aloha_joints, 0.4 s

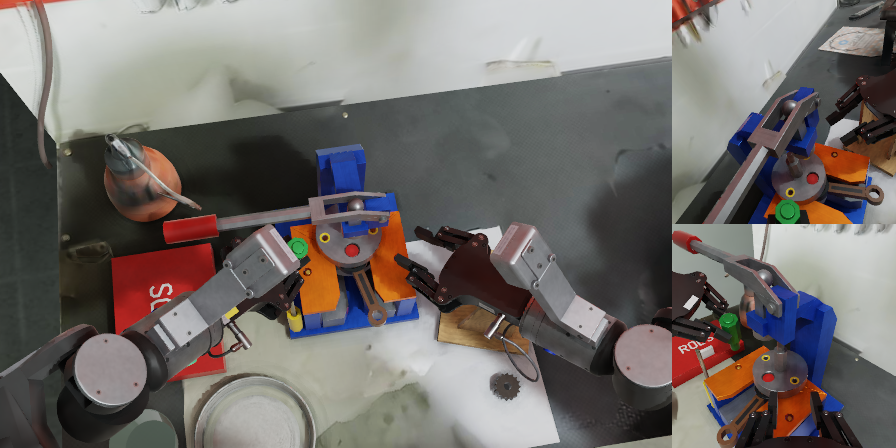R joints 5 71 -34 -123 57 7 2, 425 -107 145, 66 68 -32, 72 -70 0, 30. L joints -60 60 76 -124 -58 33 3, 436 31 157, 54 -63 -57, -83 -49 -25, 22. Camera 170 21 918, 36 -6 -93, -15 -99 0
[-1.051, 1.049, 1.335, -2.159, -1.020, 0.579, 0.049, 0.31, 0.096, 1.247, -0.590, -2.151, 0.994, 0.114, 0.032, 0.43]

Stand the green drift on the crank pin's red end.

[-0.872, 0.935, 1.242, -2.220, -1.305, 0.470, 0.443, 0.15, 0.098, 1.245, -0.587, -2.154, 1.002, 0.111, 0.037, 0.43]
